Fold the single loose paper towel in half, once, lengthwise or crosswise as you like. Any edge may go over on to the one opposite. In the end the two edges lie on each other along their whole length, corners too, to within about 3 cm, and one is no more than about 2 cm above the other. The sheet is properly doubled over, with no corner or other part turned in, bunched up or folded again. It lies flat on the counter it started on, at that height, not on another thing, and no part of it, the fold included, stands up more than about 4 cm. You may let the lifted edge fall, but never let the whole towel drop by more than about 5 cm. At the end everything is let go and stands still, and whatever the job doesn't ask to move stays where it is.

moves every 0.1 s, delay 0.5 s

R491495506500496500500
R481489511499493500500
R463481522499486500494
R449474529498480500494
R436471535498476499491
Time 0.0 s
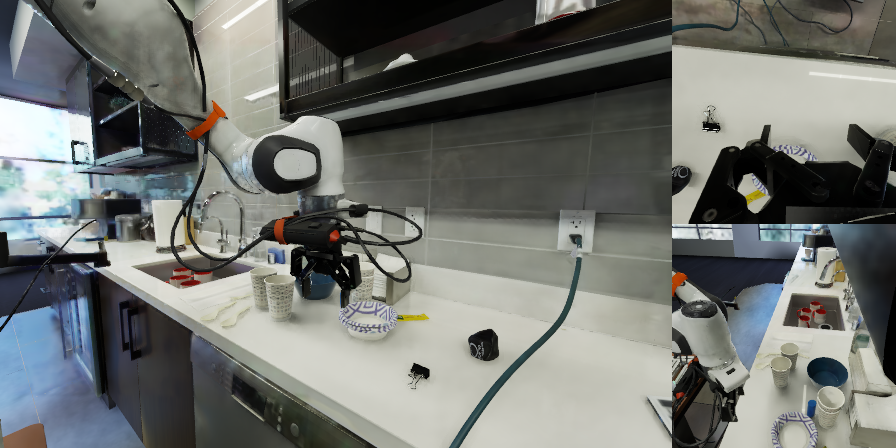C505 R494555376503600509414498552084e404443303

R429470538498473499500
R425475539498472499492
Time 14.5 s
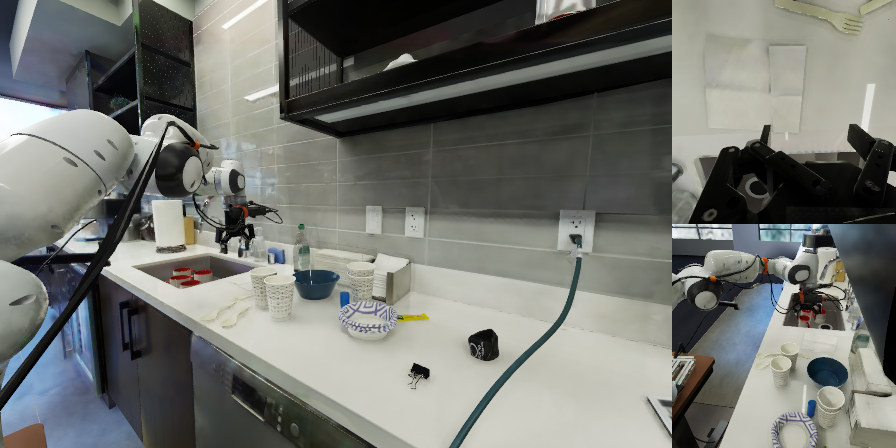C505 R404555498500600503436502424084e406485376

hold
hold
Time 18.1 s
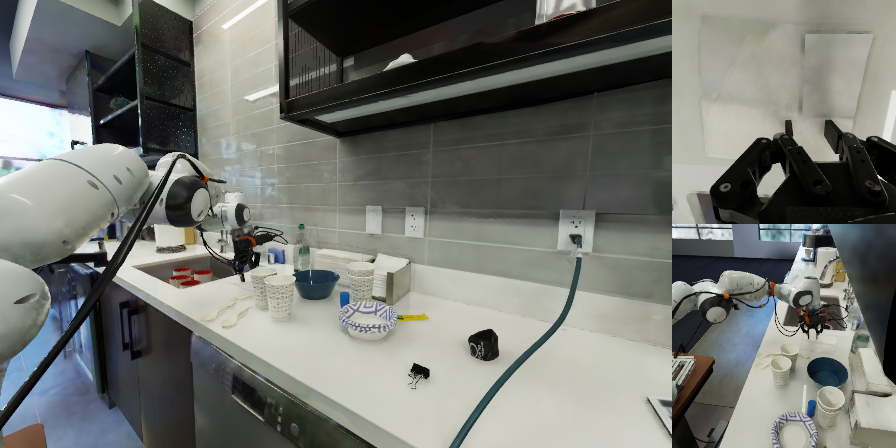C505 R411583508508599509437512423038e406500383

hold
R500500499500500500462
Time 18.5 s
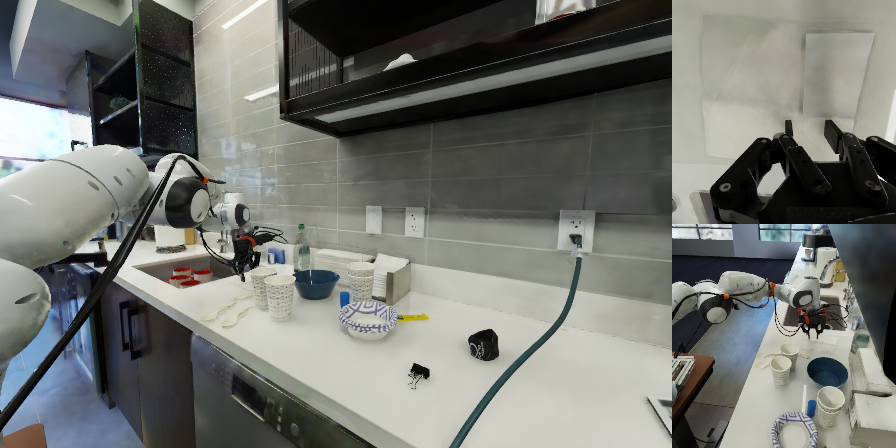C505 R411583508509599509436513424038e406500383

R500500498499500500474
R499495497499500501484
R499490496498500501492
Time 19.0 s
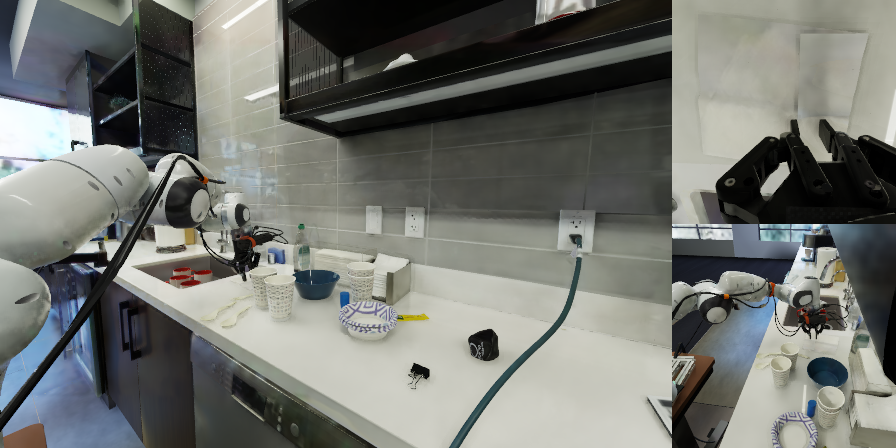C505 R411583509509599510436513424017e406500383

R480460473494500504492
R469455461493499506492
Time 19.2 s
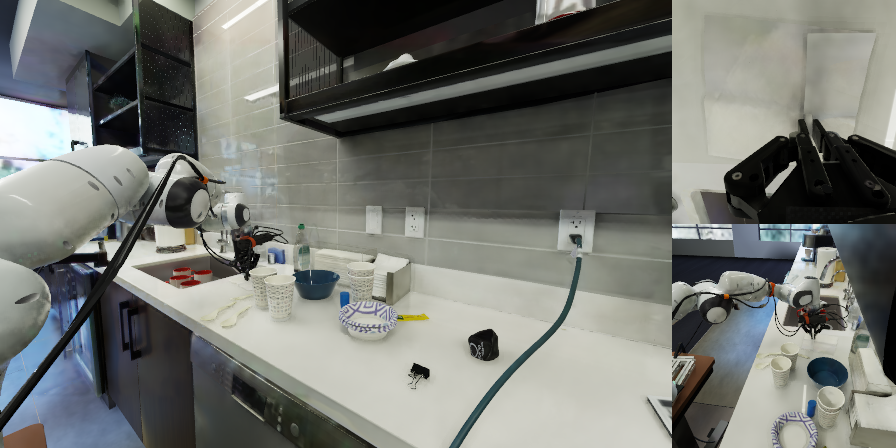C505 R411583509509599510436513424008e406500383

R458460447491499507492
R453467434490500508492
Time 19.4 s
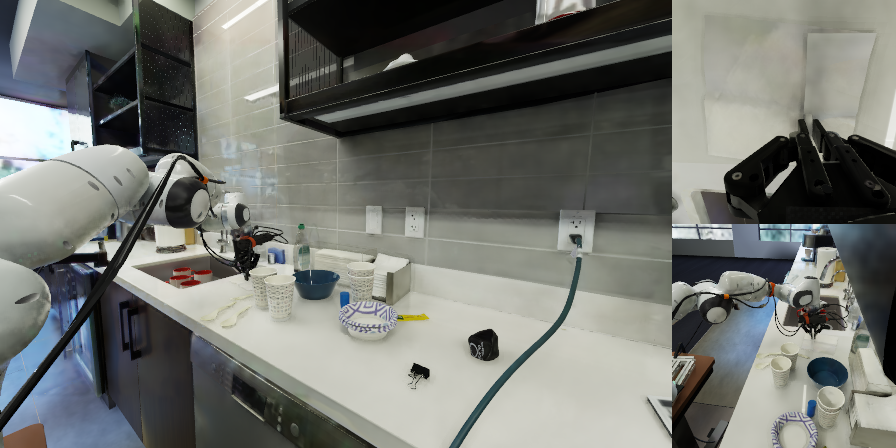C505 R411583509509599510436513424008e406500383

R451477425490500506492
R451484420491500505492
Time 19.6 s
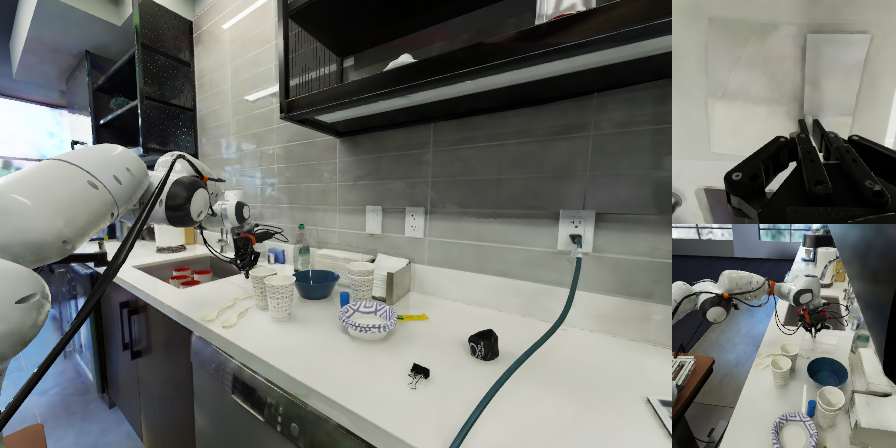C505 R411579508509599509436513424008e405498382

R453490419494500504492
R453493421496500503492
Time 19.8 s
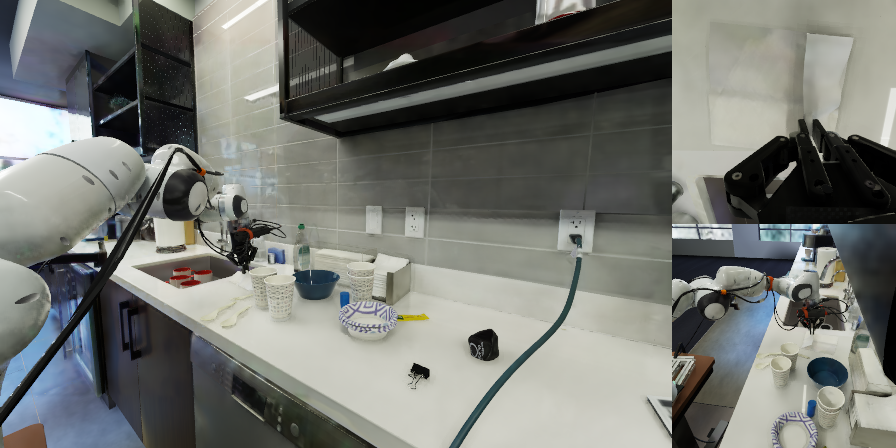C505 R406573505506599508436510424008e405493380

R458494424
R461495428
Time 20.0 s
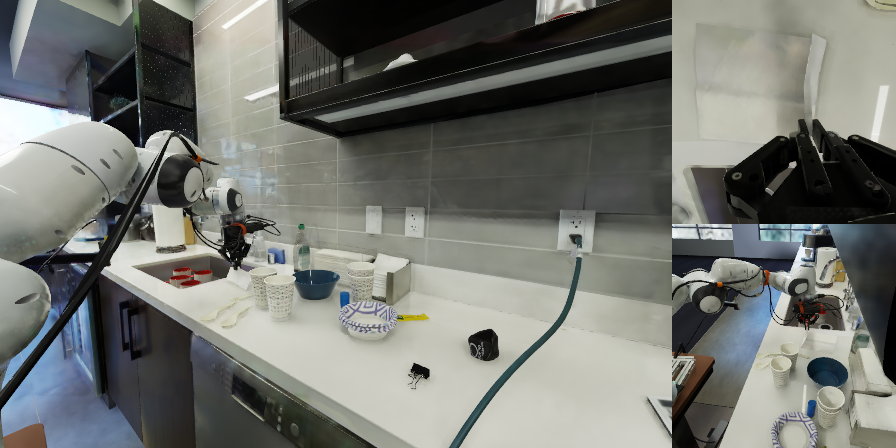C505 R399569499503600504436505423008e404486377

R468494437
R473494445
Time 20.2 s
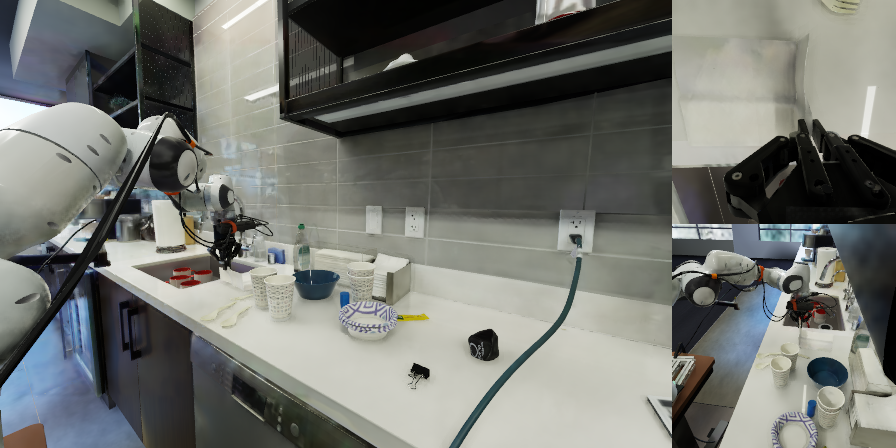C505 R392568490502600501436502423008e403478372

R480493455
R484493463
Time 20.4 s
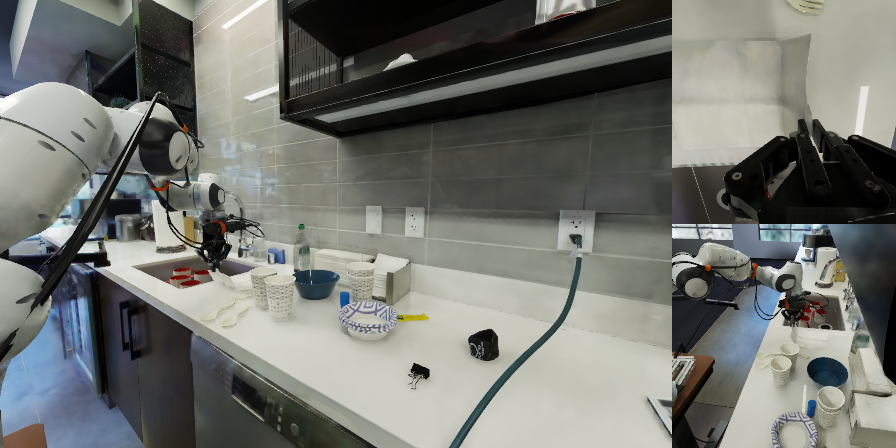C505 R385568482501600500436500423008e402471367

R490493473
R493494480
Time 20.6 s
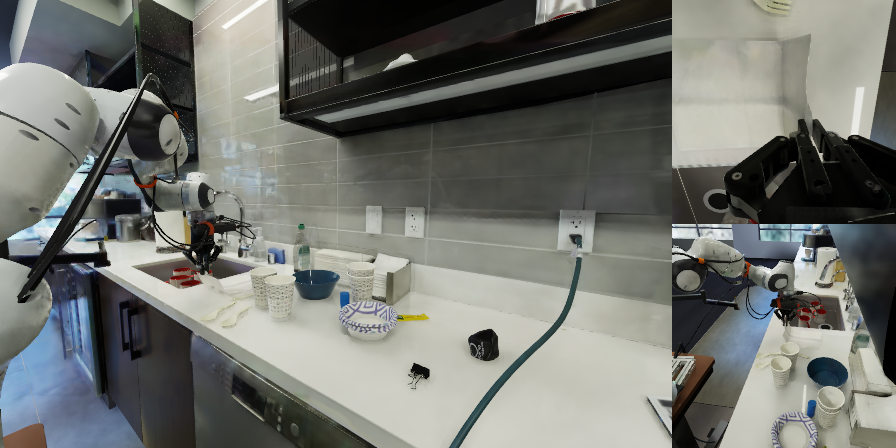C505 R379568475501600499437500423008e401466363

R495494485
R495494488
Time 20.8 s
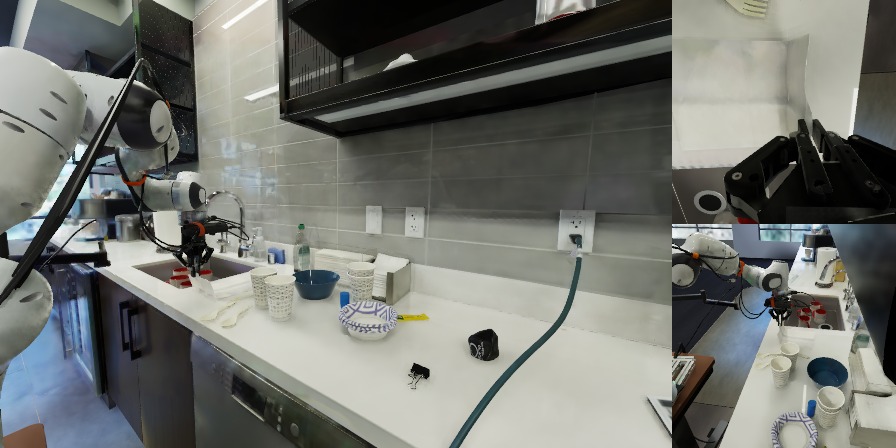C505 R376568469501600499437500423008e400463359

R495494489
R495494490
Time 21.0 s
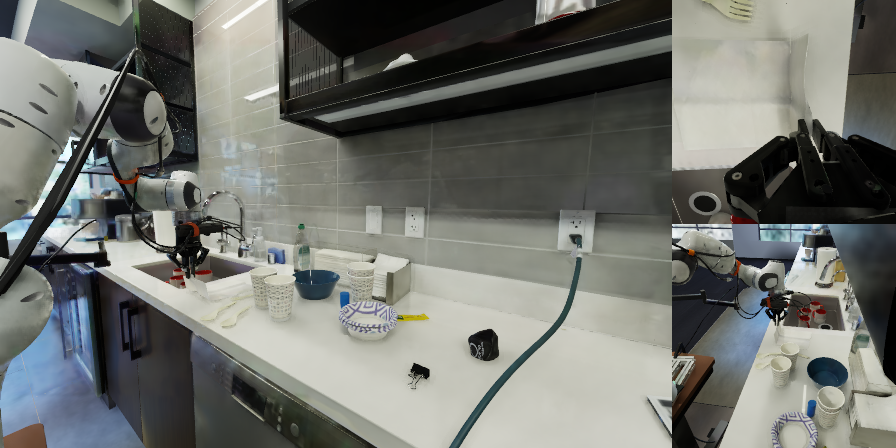C505 R375568466502600499436500423008e399461357

R496494491
R497495493
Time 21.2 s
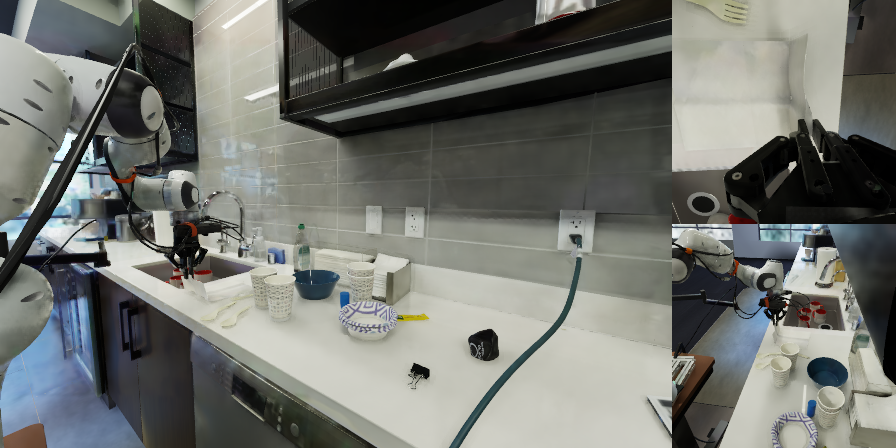C505 R375568465502600499436500423008e399460356

R499497496
hold
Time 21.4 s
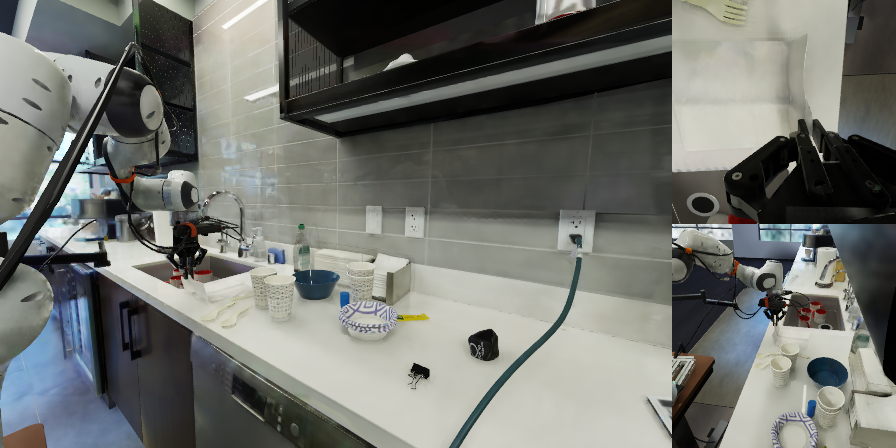C505 R374568465501600499436500423008e399460356

hold
R501502502
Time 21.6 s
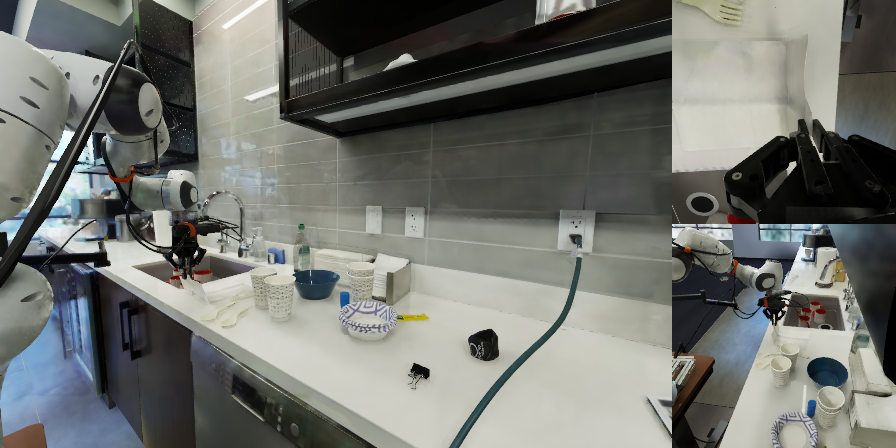C505 R374567464500600499436499423008e399459355

R500502502
R499501502
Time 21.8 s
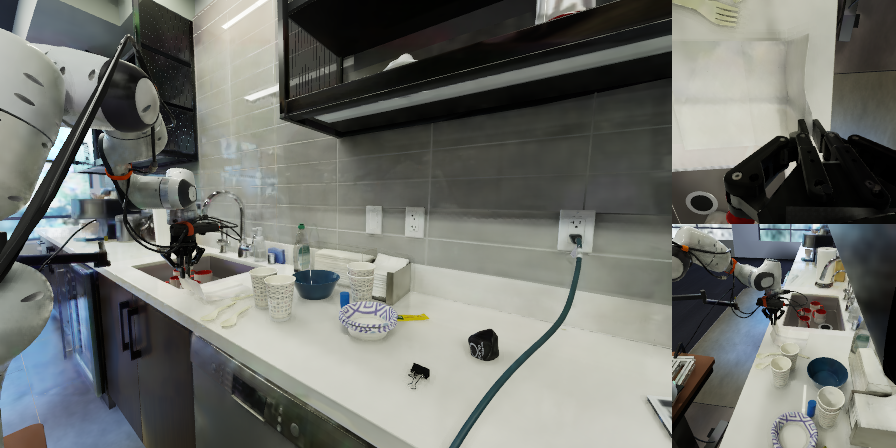C505 R373566462500600499436499423008e399458354

R499501502
R499501502
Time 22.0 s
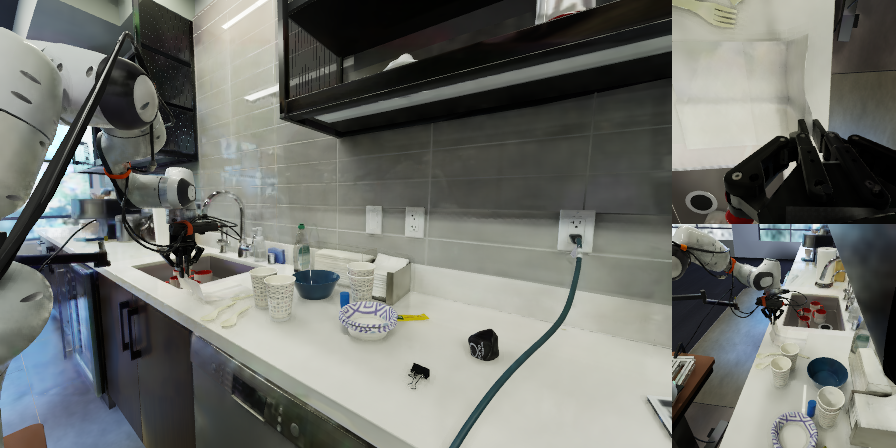C505 R373566462500600499436499424008e399458353

R499501502
R500501502
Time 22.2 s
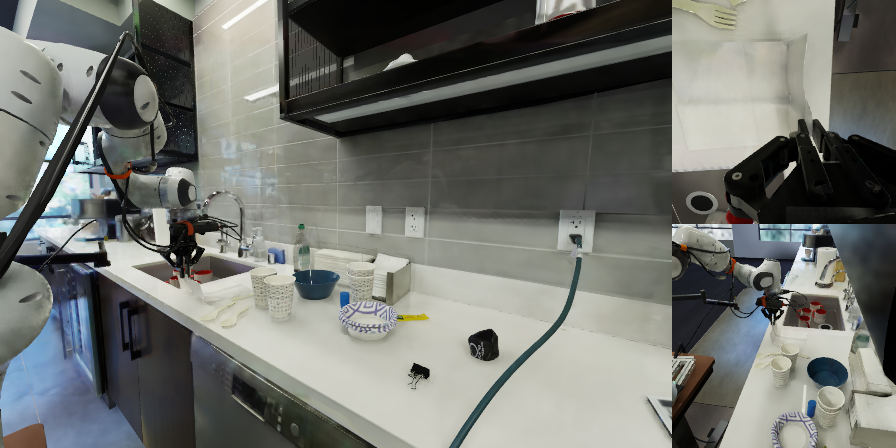C505 R374566462500600499435499424008e399458353

R500501502
R503493506
R505484510
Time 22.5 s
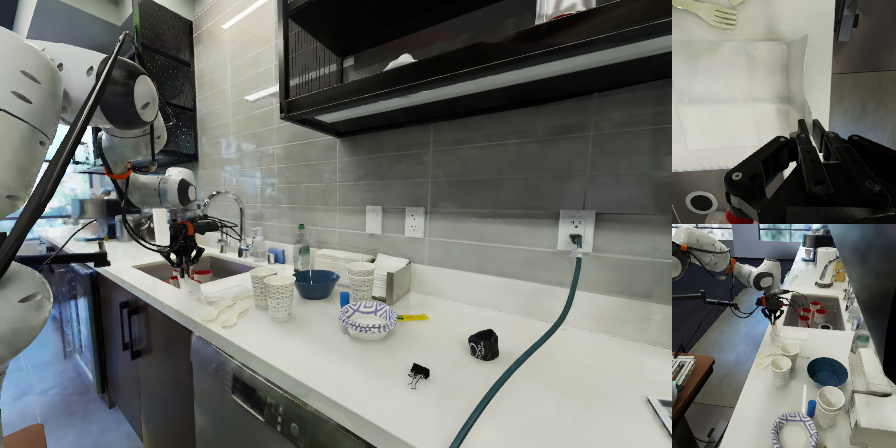C505 R373566462500600499436499423008e399458353

R514473522
R522465531
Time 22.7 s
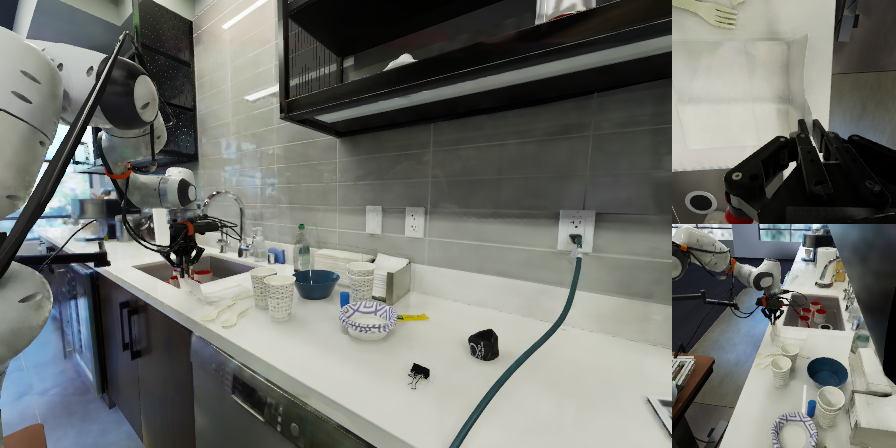C505 R373566462500600499436499423008e399458353

R532469542
R537477550
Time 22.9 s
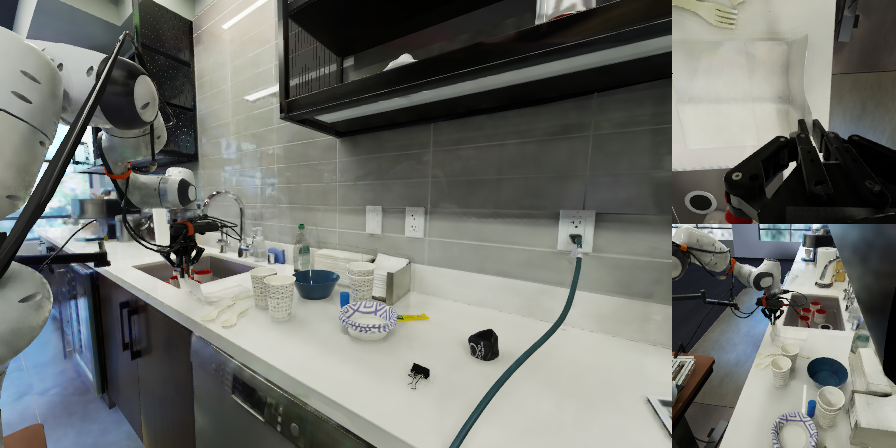C505 R374566462500600499436499423008e399458353

R538493552
R535505552
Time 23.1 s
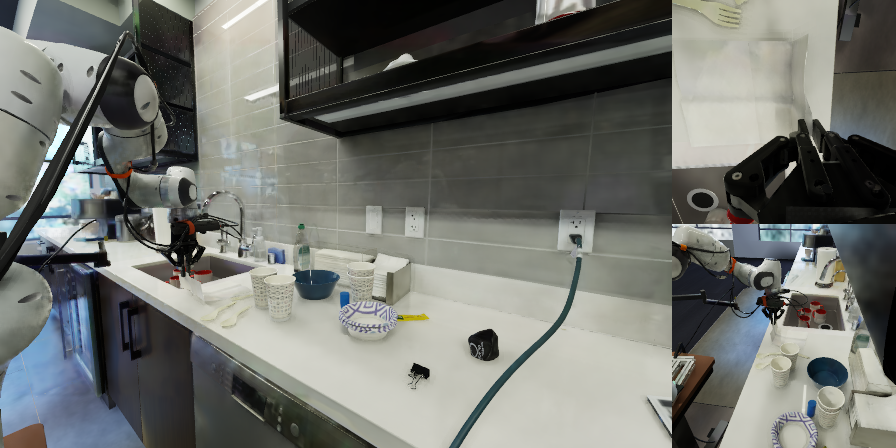C505 R375564464499600500436500423008e400458353

R528512544497500499492
R521514536497500498492
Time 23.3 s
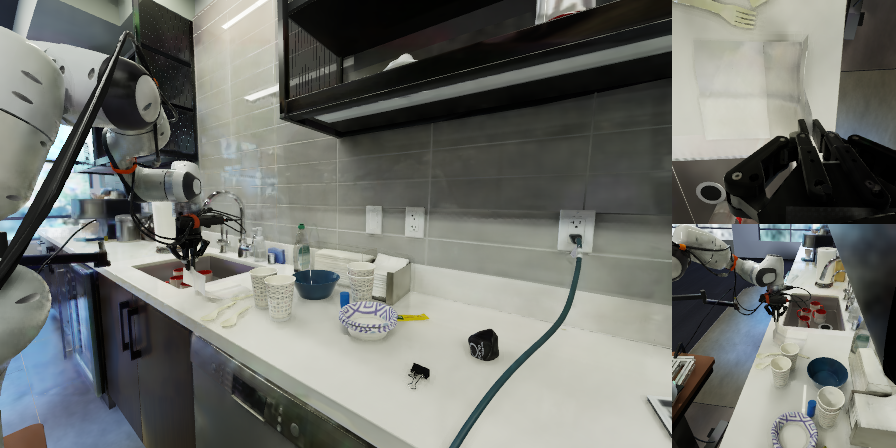C505 R379558469500600501436501423008e401459354

R513509523498500498492
R508504514498500497492
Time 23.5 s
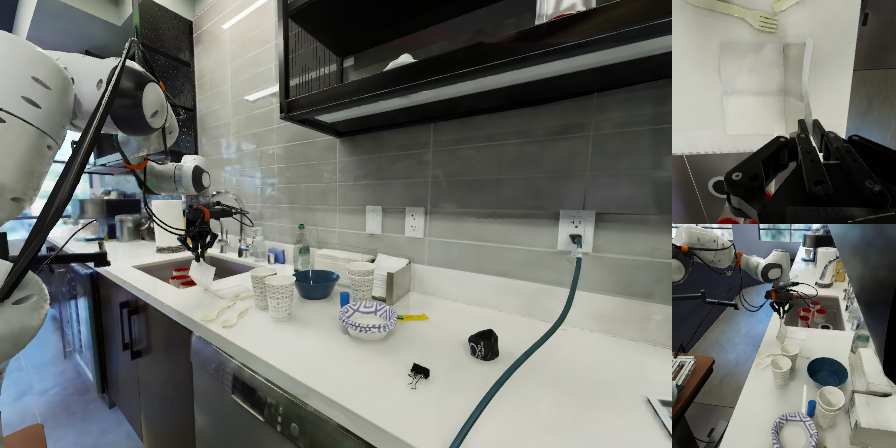C505 R385554475499600502436501423008e402462358

R505499507498500496492
R505497502498500496492
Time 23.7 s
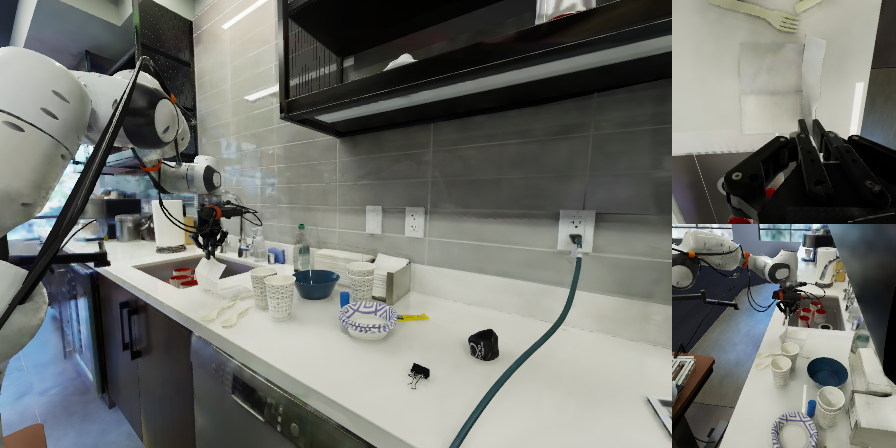C505 R390556482498600501436500423008e404467363

R504497501498500496492
R504498500498499496492
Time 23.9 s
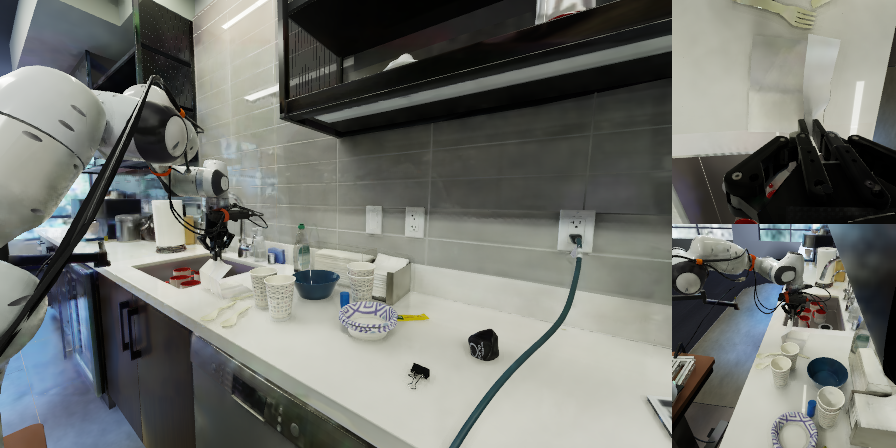C505 R392558486497600501436499423008e404471367

R503500500498500496492
R502501501499500497492
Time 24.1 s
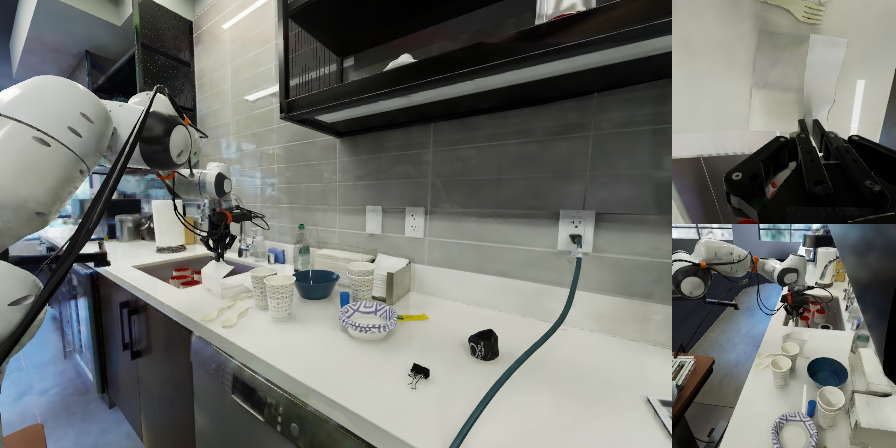C505 R392559488496600501436499423008e405473368

R501501501
hold
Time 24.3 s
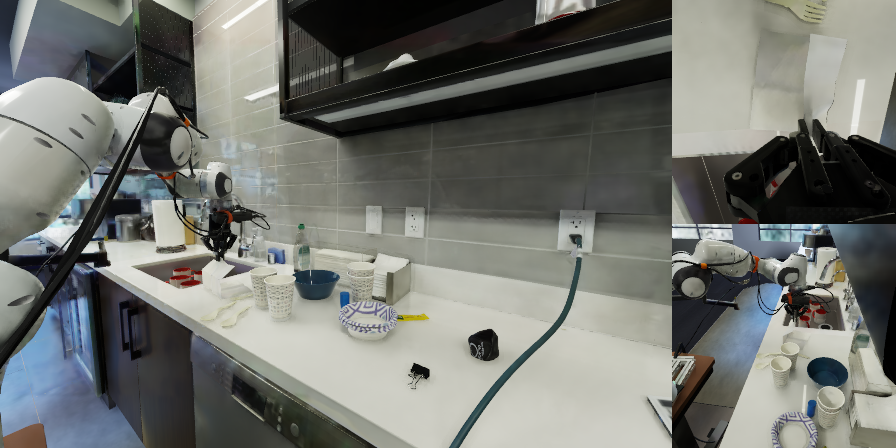C505 R392558488497600501436499423008e405473368

hold
hold
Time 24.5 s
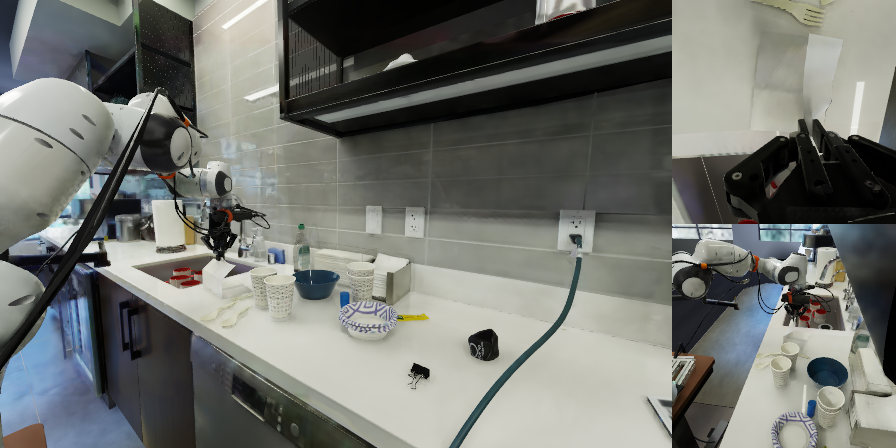C505 R393558487498600500436499423008e404473369

hold
hold
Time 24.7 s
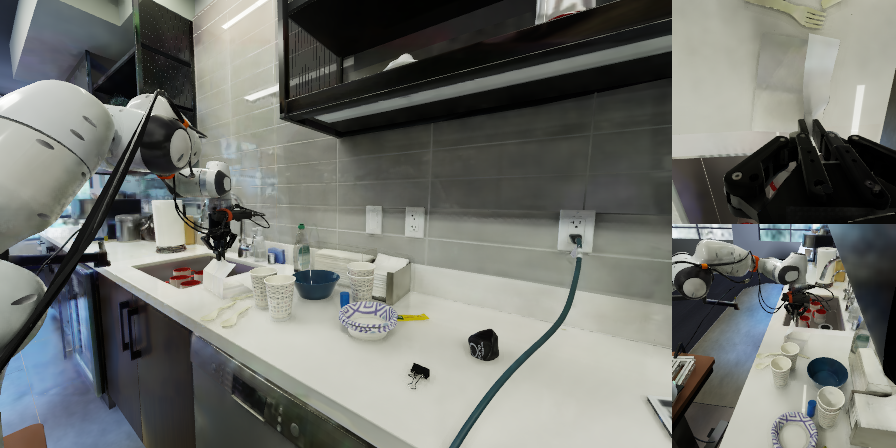C505 R393558488500600499437499423008e404474369

hold
hold
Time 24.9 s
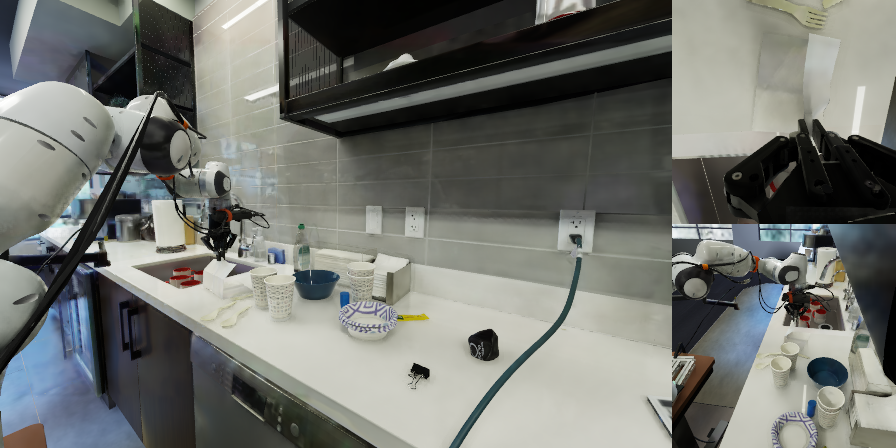C505 R393558488500600499437499423008e404474370

hold
R506502506
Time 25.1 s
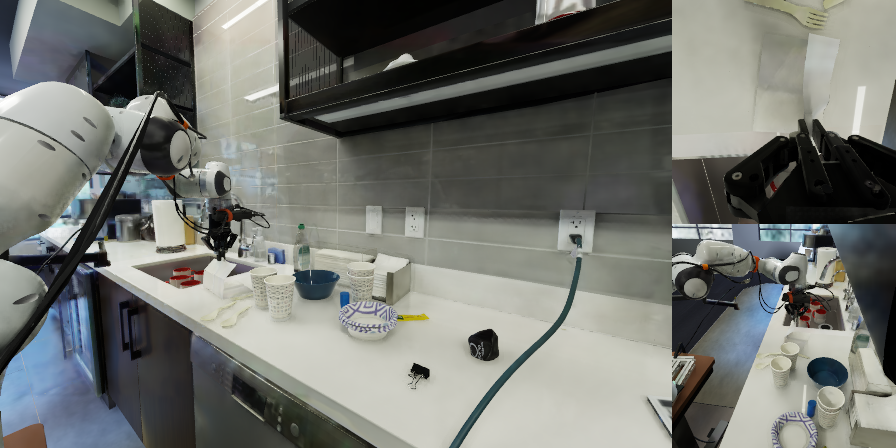C505 R393558488500600499436500423008e404474370

R511503513
R521512524
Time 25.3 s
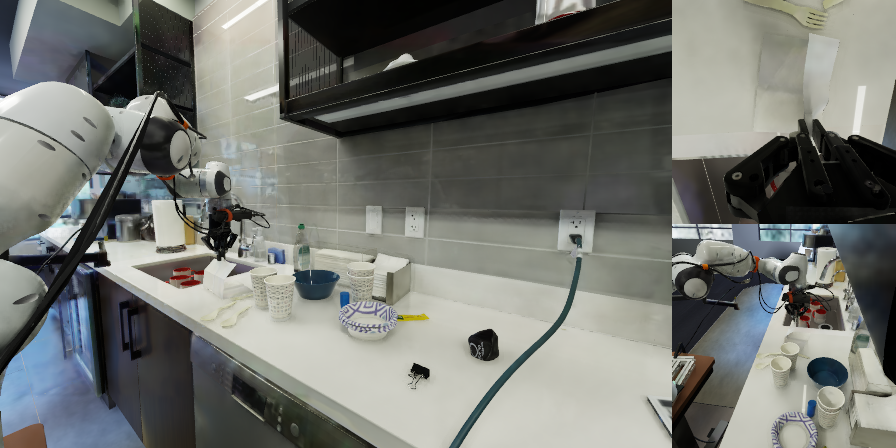C505 R393558488500600499436500423008e404474370

R527521534
R529535538
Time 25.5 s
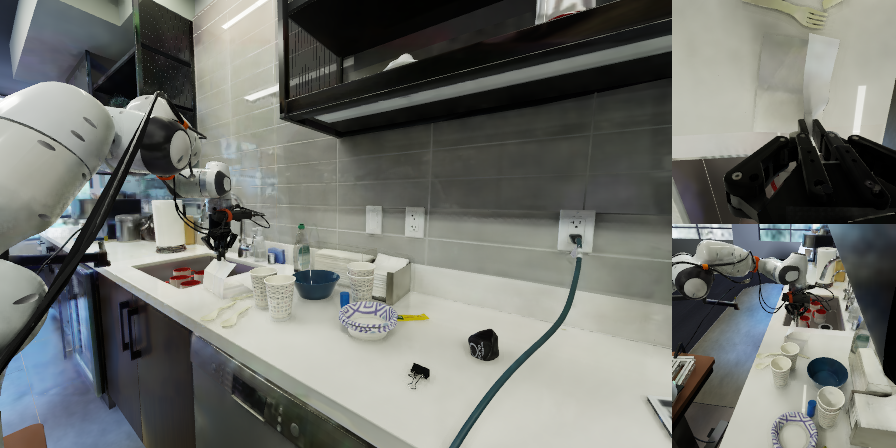C505 R393558488500600499436500423008e404475370

R527545539
R521549534500497502492
R516548528500497502492
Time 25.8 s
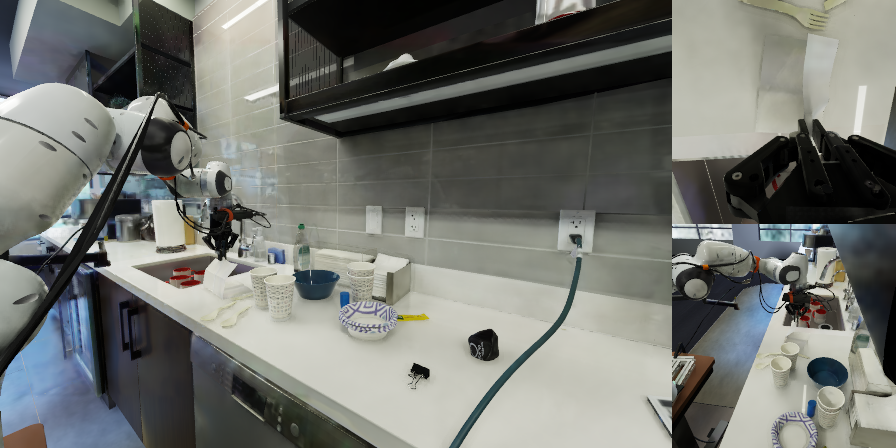C505 R395558489501600499435500424008e404476371

R511540522501497501492
R507533516501497501492
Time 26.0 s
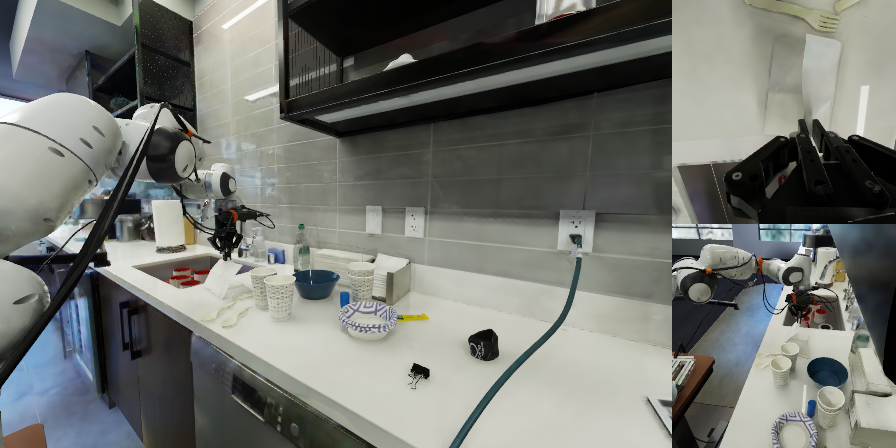C505 R400561493501600499434500425008e405482375

R504523512501497501492
R502516509502497501492
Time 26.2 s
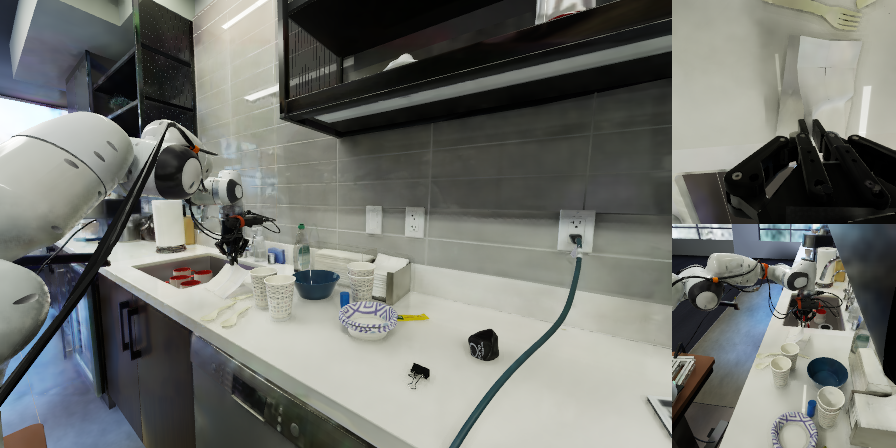C505 R403568497501600498434499425008e405489379

R501508508502497500492
R501504507502497500492
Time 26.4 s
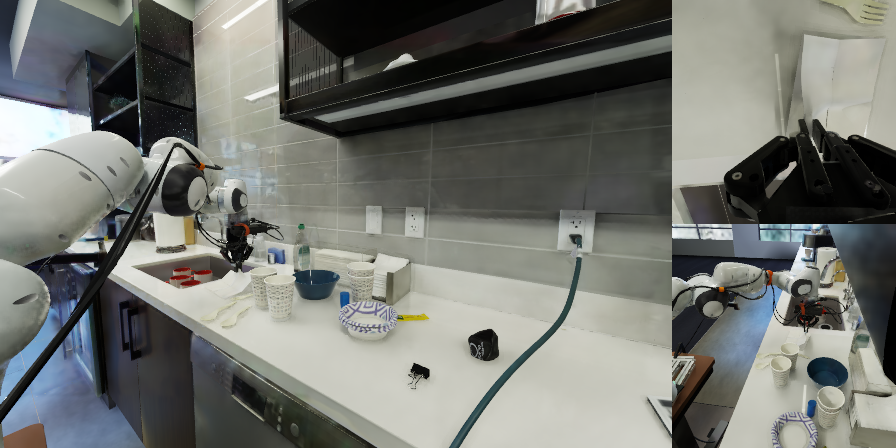C505 R405576500500600498434499425008e406496382

R501501507502497500492
R501501507502497500492
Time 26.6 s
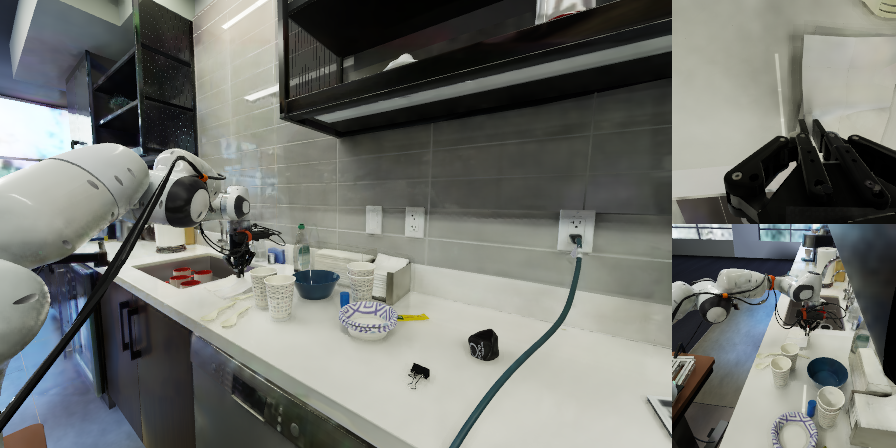C505 R406580501500600497434498425008e406501383

R502502506502497500492
R502502505502497500492
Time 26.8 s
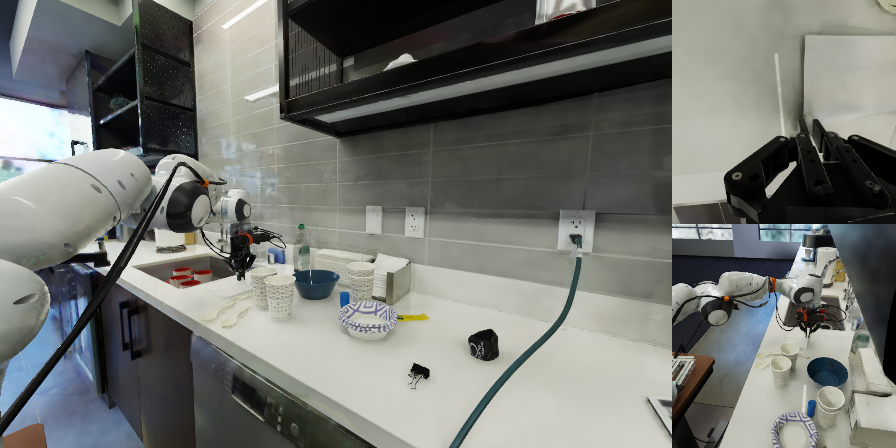C505 R406582501500600497434498425008e406502384

R502502504
R501502504
